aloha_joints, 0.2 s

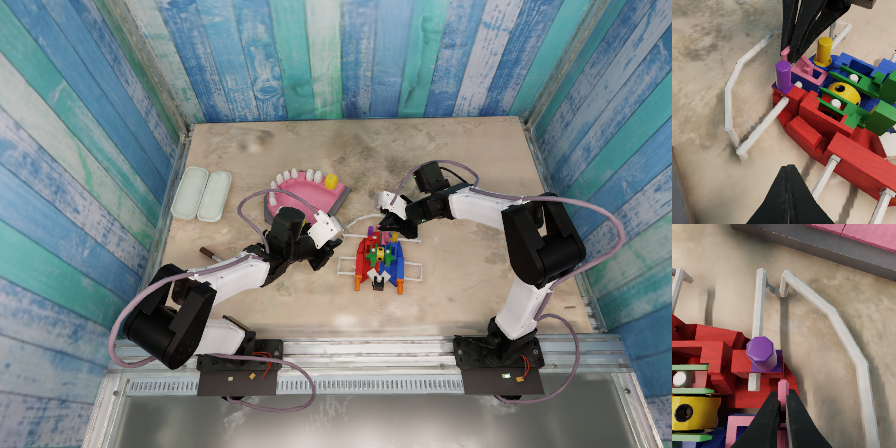R joints 24 104 59 -19 -39 -51, 317 -51 58, 6 71 -70, 99 -11 -2, 5. L joints -31 76 26 12 25 18, 256 69 86, 40 -73 -55, -87 -49 1, 0. Camera -176 59 924, 50 1 -86, -1 -100 -2
[-0.543, 1.319, 0.461, 0.203, 0.441, 0.309, 0.00, 0.414, 1.811, 1.036, -0.339, -0.674, -0.885, 0.05]

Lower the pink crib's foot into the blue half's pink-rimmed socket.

[-0.543, 1.319, 0.461, 0.203, 0.441, 0.309, 0.00, 0.415, 1.806, 1.031, -0.323, -0.658, -0.884, 0.00]
